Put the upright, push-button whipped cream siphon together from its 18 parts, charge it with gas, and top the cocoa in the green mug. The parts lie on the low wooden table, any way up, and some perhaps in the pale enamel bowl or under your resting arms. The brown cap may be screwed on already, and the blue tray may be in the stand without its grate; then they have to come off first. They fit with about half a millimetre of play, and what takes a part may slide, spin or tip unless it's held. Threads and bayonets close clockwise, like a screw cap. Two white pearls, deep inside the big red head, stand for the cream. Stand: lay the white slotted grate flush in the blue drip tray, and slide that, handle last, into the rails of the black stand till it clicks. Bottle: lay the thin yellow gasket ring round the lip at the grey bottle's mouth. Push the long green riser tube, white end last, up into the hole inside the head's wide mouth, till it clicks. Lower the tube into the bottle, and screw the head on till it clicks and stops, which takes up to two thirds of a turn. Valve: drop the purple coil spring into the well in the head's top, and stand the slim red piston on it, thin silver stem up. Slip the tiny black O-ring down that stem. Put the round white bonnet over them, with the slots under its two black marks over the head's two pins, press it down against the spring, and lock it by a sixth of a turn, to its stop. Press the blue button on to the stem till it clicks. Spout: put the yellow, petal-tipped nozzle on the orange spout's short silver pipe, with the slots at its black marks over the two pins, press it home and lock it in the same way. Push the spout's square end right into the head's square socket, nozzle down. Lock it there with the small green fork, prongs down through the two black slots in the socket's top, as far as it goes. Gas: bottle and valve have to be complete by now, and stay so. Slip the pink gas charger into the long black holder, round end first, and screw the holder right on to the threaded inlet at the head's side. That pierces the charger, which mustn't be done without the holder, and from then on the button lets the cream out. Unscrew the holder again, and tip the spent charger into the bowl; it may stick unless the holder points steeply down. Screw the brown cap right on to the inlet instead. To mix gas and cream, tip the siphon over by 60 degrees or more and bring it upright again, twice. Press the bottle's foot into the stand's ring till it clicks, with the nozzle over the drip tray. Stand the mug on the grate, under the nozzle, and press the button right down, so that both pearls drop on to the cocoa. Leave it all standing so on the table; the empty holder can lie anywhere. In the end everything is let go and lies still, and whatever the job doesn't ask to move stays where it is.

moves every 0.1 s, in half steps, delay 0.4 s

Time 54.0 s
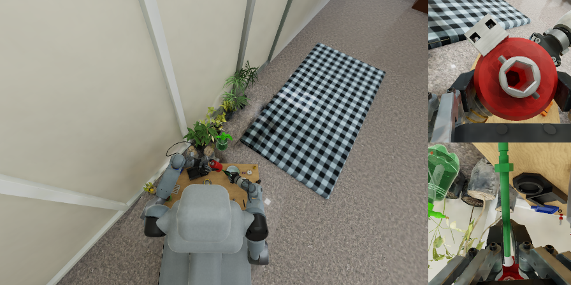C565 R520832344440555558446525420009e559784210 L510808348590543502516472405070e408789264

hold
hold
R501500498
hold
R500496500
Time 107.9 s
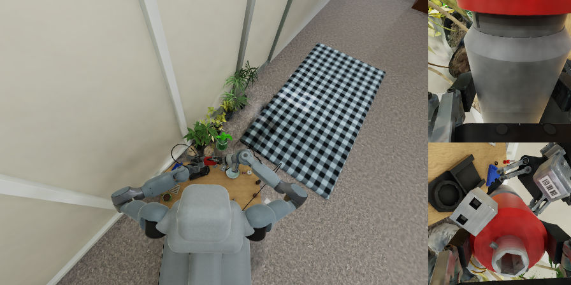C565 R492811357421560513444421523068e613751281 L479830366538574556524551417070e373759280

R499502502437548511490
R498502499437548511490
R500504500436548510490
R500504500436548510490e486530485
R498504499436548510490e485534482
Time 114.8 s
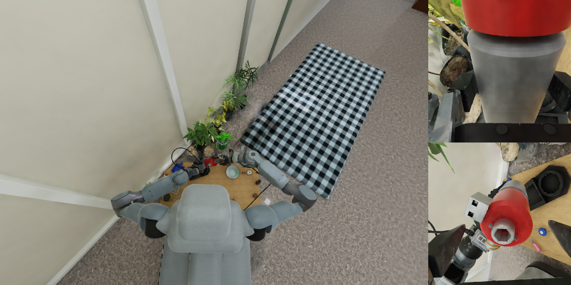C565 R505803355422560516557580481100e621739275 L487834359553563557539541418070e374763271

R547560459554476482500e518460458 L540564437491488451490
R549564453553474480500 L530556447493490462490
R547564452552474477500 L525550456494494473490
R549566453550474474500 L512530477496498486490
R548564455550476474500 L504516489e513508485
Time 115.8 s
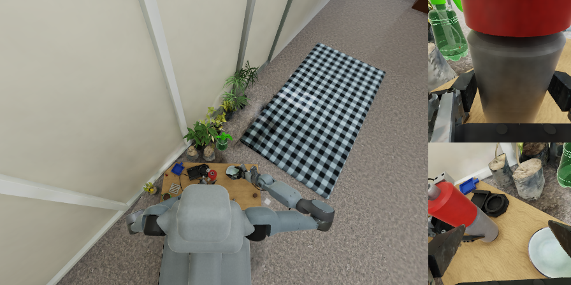C565 R533827341430557544565525572100e629725255 L504852339573525563565500424070e388779252

R506512489
hold
hold
hold
hold
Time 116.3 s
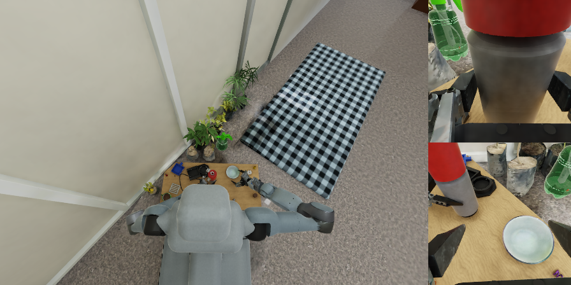C565 R540836337434557549560499580100e629725253 L504852339573525563565500424070e388779251

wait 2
L501508498
L501514498
L500520500
L502518501
L502512501
L502512501
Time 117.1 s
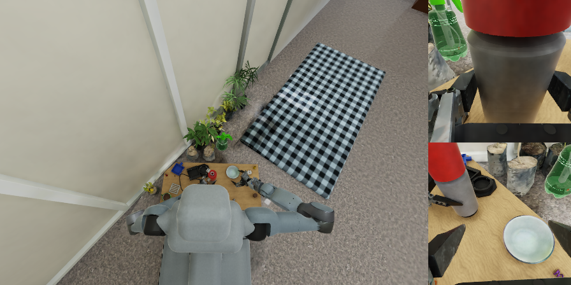C565 R540836337434557549560500580100e629725253 L504853338574525563565500424070e389779251

L502514501
L504512501
L502506501
L502504501
L501504498
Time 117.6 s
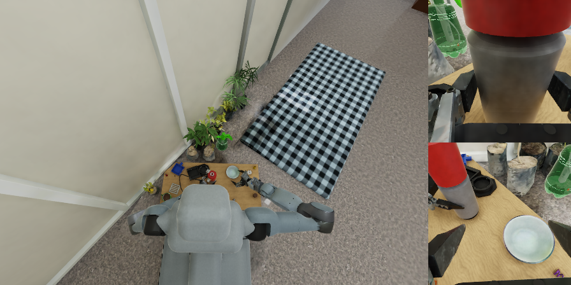C565 R540836337434557549560500580100e629725253 L504856338574525563565500424070e390780251

L501504498
L501504498
L501504498
L501504498
L501504498
L500504500
L500504500
L500504500
L500504500
L500504500
L500504500498500499532
L498504499498500499532
L498504499497500501529
L495508496497500501512
L494506498
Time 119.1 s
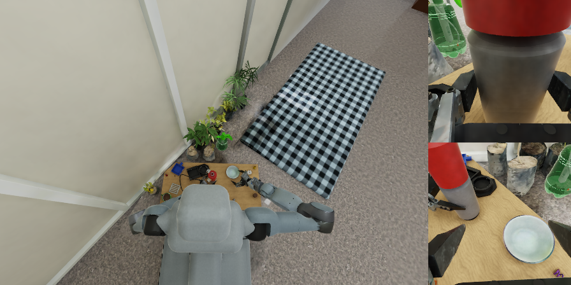C565 R540836337434557549560500580100e629725253 L504856339574524563565500424072e391781252

L492508498
L492508498
L492508498
L492508498
L492508498
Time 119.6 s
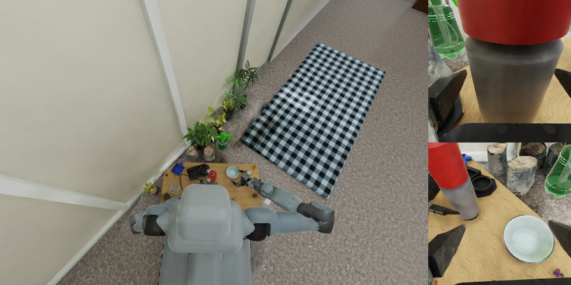C565 R540836337434557549560500580100e629725253 L505855339575523562564499423101e391781252

L492508498
L492508498
L496506499
L497504497
L497504497
L499504497
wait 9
R526520511497488484492 L478494482
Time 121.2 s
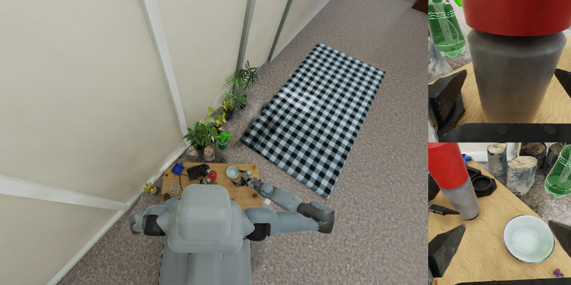C565 R540836337434557549560500580100e629726254 L504856338574524562564499424101e389779251

R552542521492478466492 L457486465
R577550548493472456484 L443484454
R579554555492466453484 L449478456
R584558557490462453484 L461480466
R584556559487460456484 L471484474e480480472
R581552556485464461484 L492490493e499496479
R574550550486466466484 L506496506
R562542537488474473484 L509496511
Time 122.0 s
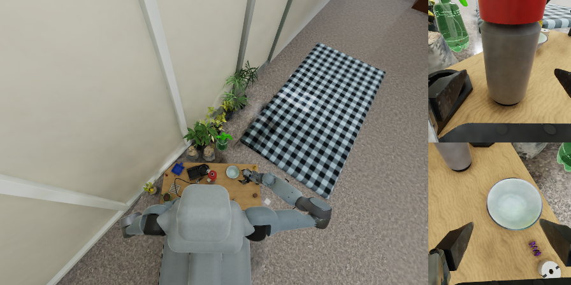C565 R557851341450583524532492595078e627730262 L493854329574525562565499424101e382774247

R547532530490480480484e471532551 L504498506
R526518517496490488484e481520525
R506504515501498496484 L501498504
R500500506500500500484 L501496504
R499498504500500500489 L501496504
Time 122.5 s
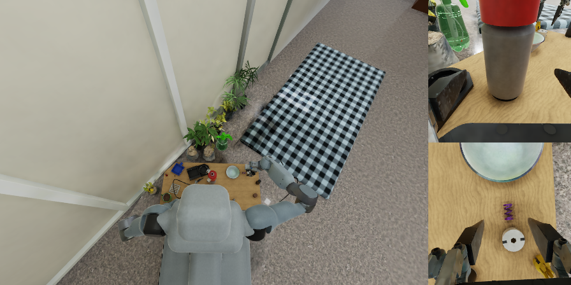C565 R573863349472596500502500600051e621739277 L492853328574525562565499424101e381773244

R499498504502500501495 L501496504
R499498504 L501496504
L501496504
R497498503 L501496503
R497498503
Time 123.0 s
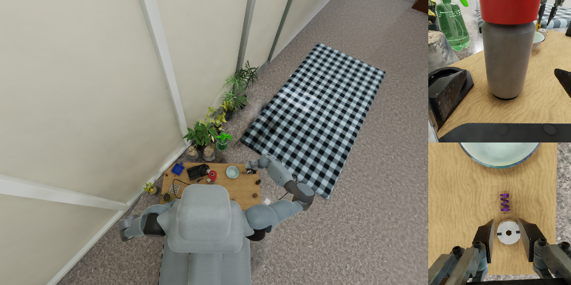C565 R574864351473596500501500600030e619741279 L492853328574525562565499424101e381773244

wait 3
R493516502
R489528501
R489530496
R495528496
R497524497
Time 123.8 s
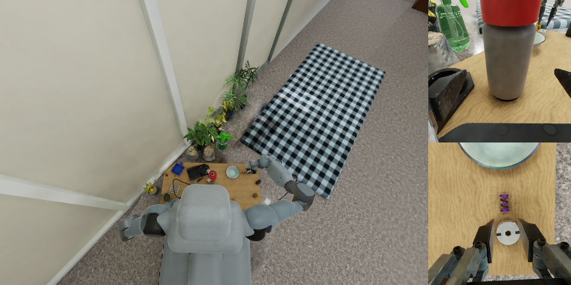C565 R574864351473596501501499600030e619741280 L492853328574525562565499424101e381773244

R497522497
R499516496
R499516496
R499518497
R497518497
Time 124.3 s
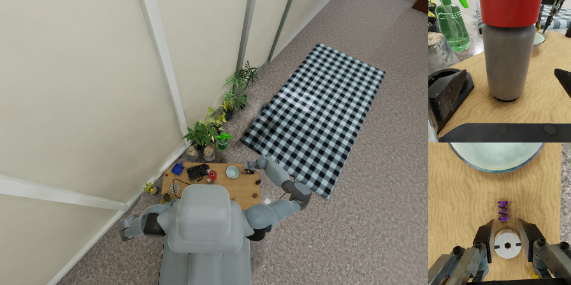C565 R571870351473596501501499600030e617744281 L492853328574525562564499424101e381773244

R497516495
R501510496498498499470
R501506496498498499470
R503504499499500497480
R503502499501500498487
